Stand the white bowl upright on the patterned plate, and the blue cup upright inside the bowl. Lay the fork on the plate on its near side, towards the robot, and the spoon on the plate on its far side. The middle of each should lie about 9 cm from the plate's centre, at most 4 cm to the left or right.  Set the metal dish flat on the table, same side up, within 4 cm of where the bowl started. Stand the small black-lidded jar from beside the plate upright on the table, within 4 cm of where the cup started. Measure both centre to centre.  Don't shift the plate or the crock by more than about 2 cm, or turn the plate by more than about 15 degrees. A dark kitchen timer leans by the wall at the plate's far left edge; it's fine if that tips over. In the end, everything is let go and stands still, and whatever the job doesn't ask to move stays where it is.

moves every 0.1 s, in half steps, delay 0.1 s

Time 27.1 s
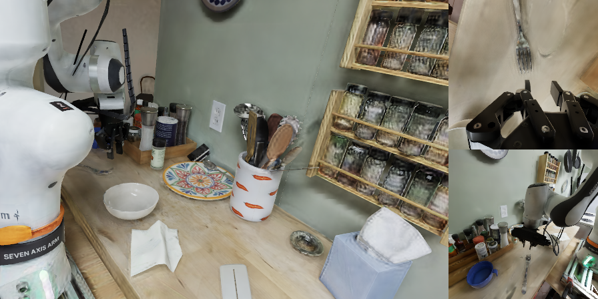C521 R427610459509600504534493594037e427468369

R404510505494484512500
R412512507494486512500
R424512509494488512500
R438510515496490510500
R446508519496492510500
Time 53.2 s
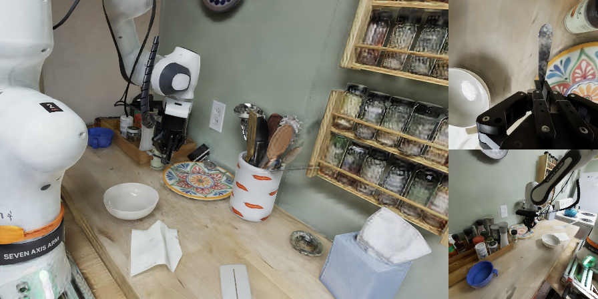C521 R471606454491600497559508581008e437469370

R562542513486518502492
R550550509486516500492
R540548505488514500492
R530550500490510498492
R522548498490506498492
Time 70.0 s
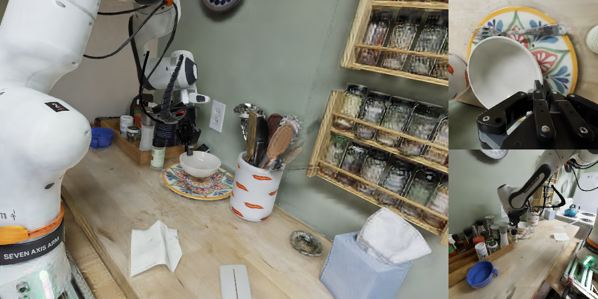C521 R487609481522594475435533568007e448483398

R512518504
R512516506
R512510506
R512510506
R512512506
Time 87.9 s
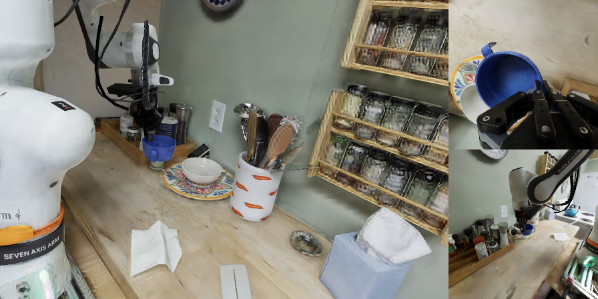C521 R455595468515598490419518556007e432469373

R592494507
R592498521
R594502533498496500493
R595508539
R597510541
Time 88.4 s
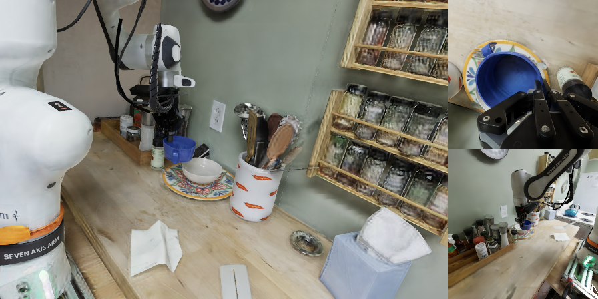C521 R471593470514599491420516557007e436470375

R597510541
R590520535
R582530531496496498493
R558544517496496498493
R538552509496494498493
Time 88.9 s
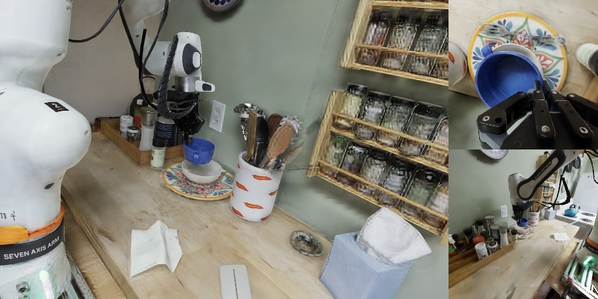C521 R486596477514599491420516558007e442474384

R522542504496494500493
R514538500498494498493
R514530498498494498493
R514526494
R512522492
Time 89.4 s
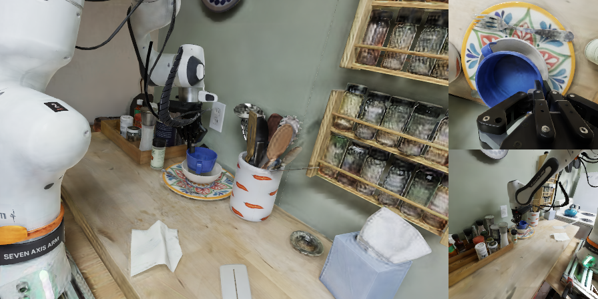C521 R489604478513599490420517557007e446477389

R512520492
R512518492
R512514490
R510512490
R510514488
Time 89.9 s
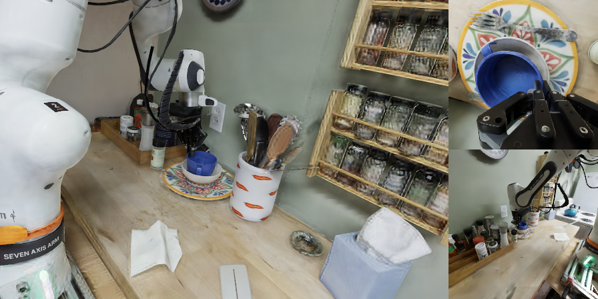C521 R489608478513599490419517557007e447478391

R510512488
R510512488
R508510488
R508506486
R508504486
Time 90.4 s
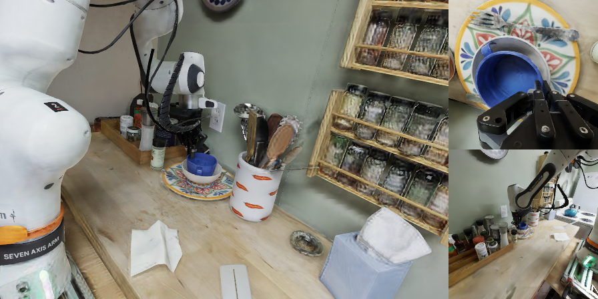C521 R489609479513599490419516556007e447479392

R508502486
R508502486
R508502486
R506502486
R504502488
R500500490
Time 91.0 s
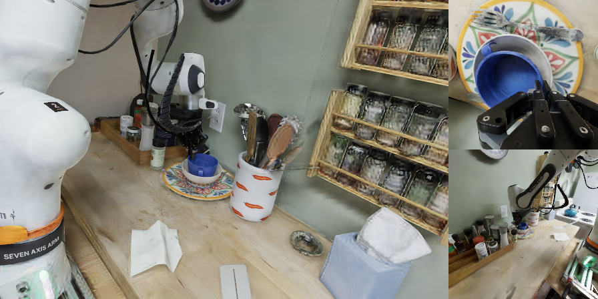C521 R490610478514598490419517556007e447479392

R500500492
R500500492
R500500492500500500515
R500500492500500500515
R500500494500502500515
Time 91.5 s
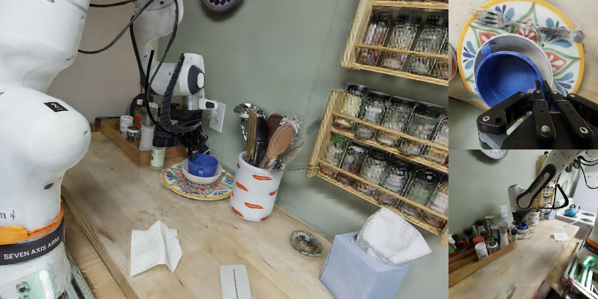C521 R491610477515598490419518555012e447479392

R498494500502500500505
R496490506
R496490508
R496494506
R494498504
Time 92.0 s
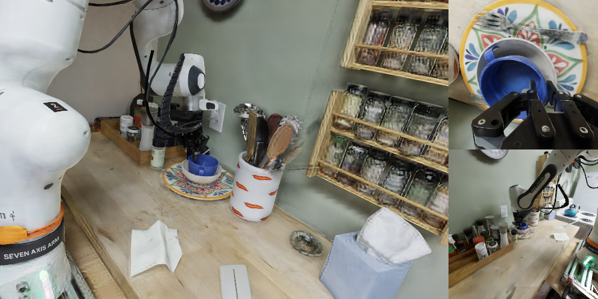C521 R491610476515598490419518556022e447478391

R494502504
R494502502
R496502502
R484460506502490504505
R472420510504480508505
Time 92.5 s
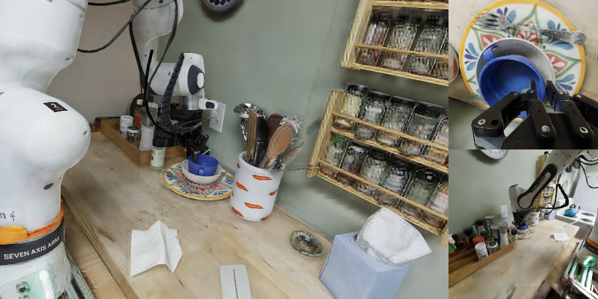C521 R490609477515598491418518555022e447478390

R460416507508466514510
R454428495510458518507
R454454485512452520512
R458476479514448520507
R462488483516448518512
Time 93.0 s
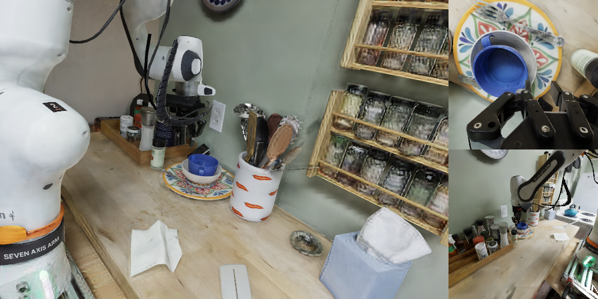C521 R483598479508600500407508536038e443473383

R464492487520446516507
R464492491522446514514
R462490491522446512508
R462488491524448510514
R464486493526448508507
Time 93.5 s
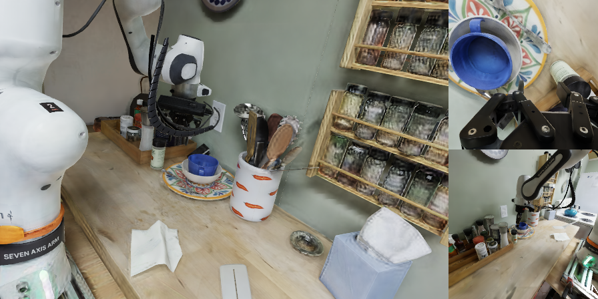C521 R475597478497599512400496504055e440471377

R464484493526448506513
R466484494528448504506
R478486496520462502505
R480486498520468500506
R482486500518470500507
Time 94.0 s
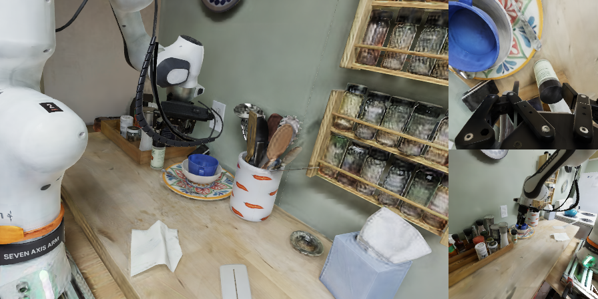C521 R469596477487596524404494473069e437469372

R480488502520470502505
R484488502516476500500
R484488504516478500506
R480488506516476500506
R478488508518474500505
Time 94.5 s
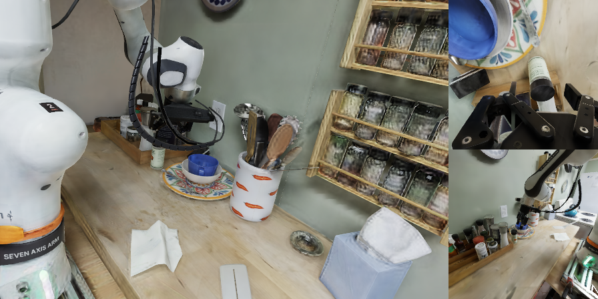C521 R466595476482594530409496458079e435468370

R482488508516480500500
R490490506512488500500
R494490506508494500500
R498492508506496500500
R498492508
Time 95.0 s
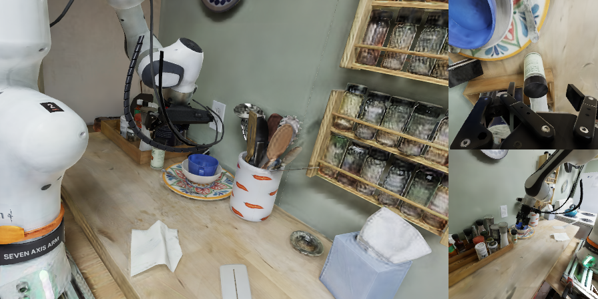C521 R463594476480592533413499450081e434468369

R498492510
R498492508
R500494506
R502496504
hold
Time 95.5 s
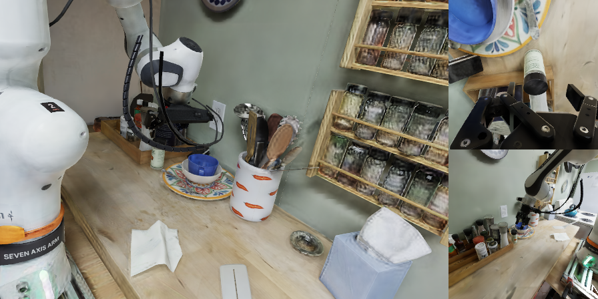C521 R463593477479591535414500449081e434468369

hold
hold
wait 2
R494524512
R488550522
R486568528
